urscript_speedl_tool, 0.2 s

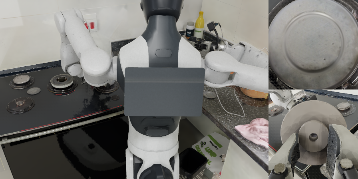R 277 541 1265, -93 -7 37, 35 19 92, 28. L -180 842 1376, 63 64 43, 54 3 -84, 119. Camera 856, 0 55 84, 100 0 0

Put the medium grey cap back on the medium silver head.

speedl(in_tool([0.000, 0.000, 0.000, 0.00, 0.00, 0.00]), a=5) # right
rq_move(255) # right
speedl(in_tool([-0.016, 0.003, 0.011, 0.00, 0.00, 0.00]), a=5) # left
rq_move(0) # left
